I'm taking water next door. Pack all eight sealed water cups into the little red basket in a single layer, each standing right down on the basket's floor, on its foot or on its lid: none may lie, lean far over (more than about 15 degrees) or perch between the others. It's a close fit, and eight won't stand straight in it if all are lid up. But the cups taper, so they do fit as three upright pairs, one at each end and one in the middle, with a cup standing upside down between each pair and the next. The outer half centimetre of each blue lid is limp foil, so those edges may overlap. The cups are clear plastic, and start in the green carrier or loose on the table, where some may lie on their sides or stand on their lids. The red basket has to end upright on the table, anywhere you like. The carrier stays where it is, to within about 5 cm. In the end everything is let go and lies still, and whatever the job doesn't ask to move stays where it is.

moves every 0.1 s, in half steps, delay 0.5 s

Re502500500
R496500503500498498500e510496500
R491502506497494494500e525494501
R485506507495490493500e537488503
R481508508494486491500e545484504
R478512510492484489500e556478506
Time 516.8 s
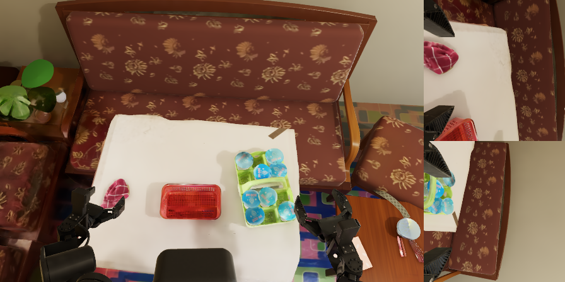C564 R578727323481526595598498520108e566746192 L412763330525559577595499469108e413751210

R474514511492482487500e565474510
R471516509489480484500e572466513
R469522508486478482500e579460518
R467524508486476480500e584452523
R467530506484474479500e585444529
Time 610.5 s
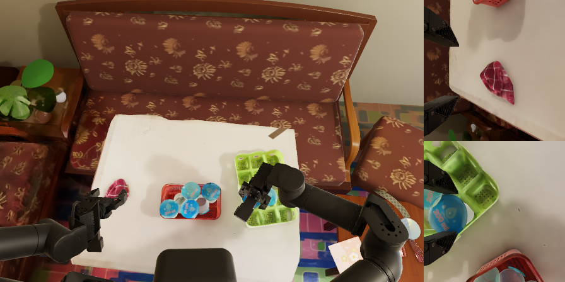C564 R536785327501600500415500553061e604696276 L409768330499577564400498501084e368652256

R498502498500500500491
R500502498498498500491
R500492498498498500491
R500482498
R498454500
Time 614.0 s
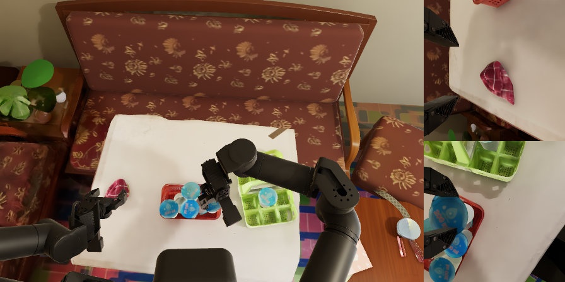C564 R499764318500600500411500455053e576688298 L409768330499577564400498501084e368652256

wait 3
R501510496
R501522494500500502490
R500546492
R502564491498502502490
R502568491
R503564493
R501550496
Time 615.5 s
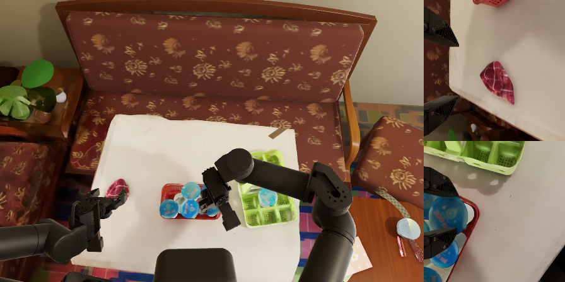C564 R499778317499600501411500455053e575696297 L409768330499577564400498501084e368652256

R502512498498500500514
R502506500500500500514
R502506500500500500510
R502504498
R502504498
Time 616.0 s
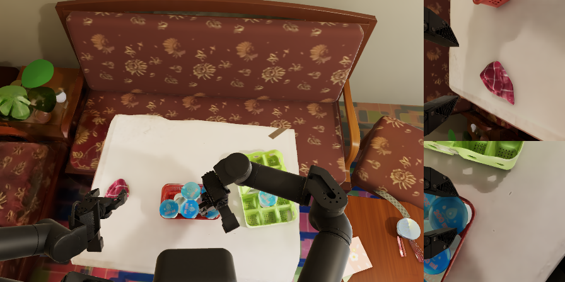C564 R499784317498600500411499455053e574700297 L409768330499577564400498501084e368652256

R502504498
hold
R502490500
R502476500
R522446508506502501510
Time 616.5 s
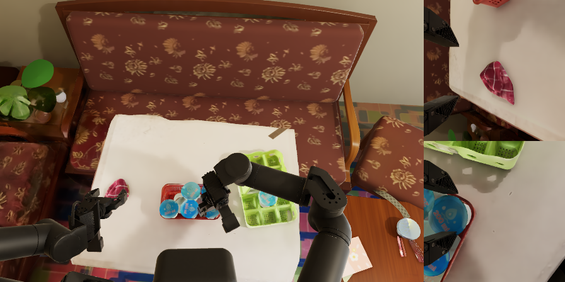C564 R499785317498600500411499454065e574701296 L409768330499577564400498501084e368652256

R542424517511504504510
R557434524513506506508
R562454525515506505500
R565464520515506505500
R541476513509504502500
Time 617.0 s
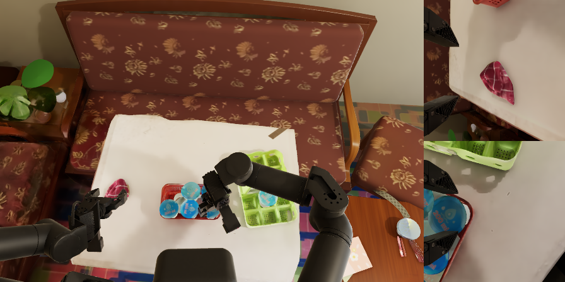C564 R500782316498600500411499455066e576700296 L409768330499577564400498501084e368652256

R543488514511504502500
R556494518513504506500e550508454
R573494521515506505500e560510440
R545498510509504504500
R542498508509504504500
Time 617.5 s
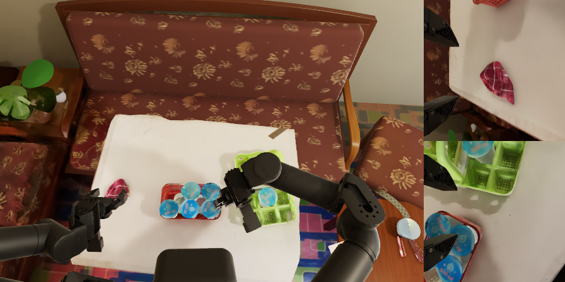C564 R514770321495599511409500459075e592694288 L409768330499577564400498501084e368652256

R556498516513504506500
R573500519513508506500
R547500510509506502500
R540500509506504501500
R539498511509502502500
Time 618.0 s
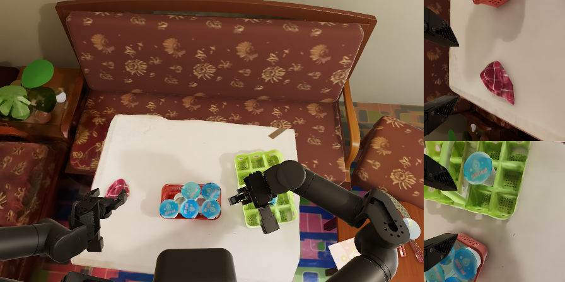C564 R527769325492597522407501462075e602694278 L409768330499577564400498501084e368652256

R545498512509504502500
R534500508507504503500
R528500507507502503500
R521498504
R517498503502502502500
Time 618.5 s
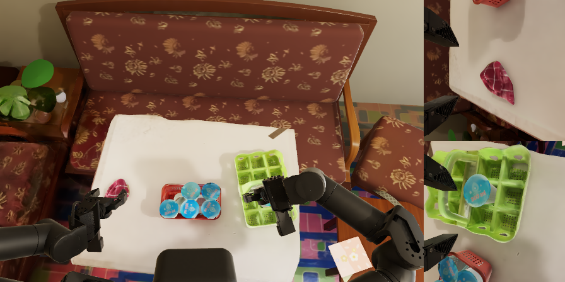C564 R540769329489594531406501466075e610693267 L409768330499577564400498501084e368652256

R513500504504502501500
R513500504
R513500502
R513498504502502502500
R513498506
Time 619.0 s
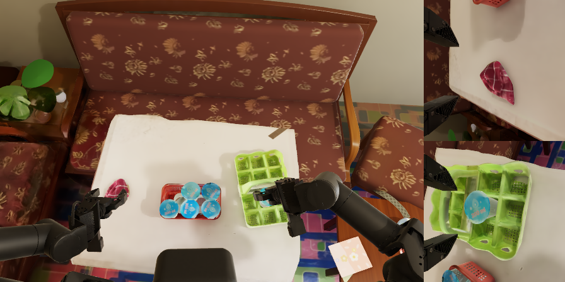C564 R547769331488592536405500468075e614691260 L409768330499577564400498501084e368652256

R506500501
hold
hold
hold
hold
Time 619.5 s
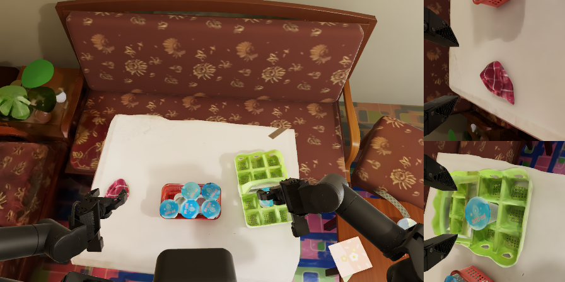C564 R550769332488591539405500469075e615690257 L409768330499577564400498501084e368652256

R500510498
R501522496
R502548491
R502568491
R500570490
R497560493
R497538494
R499522494
